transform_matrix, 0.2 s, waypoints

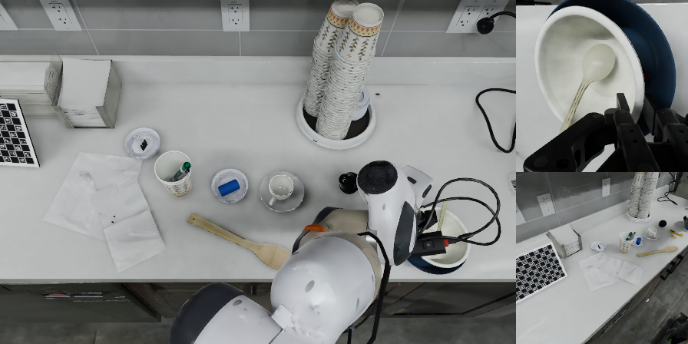R 471 -444 95, 3 -47 -88, -1 88 -47, 19. Camera 122 -73 1075, 46 -1 -89, 0 -100 1
matrix: -1.000 -0.014 0.027 0.471 -0.025 0.881 -0.472 -0.444 -0.017 -0.472 -0.881 0.095; gripper: 0.019

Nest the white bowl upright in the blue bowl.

matrix: -1.000 -0.007 0.009 0.460 -0.010 0.885 -0.465 -0.430 -0.004 -0.465 -0.885 0.150; gripper: 0.024
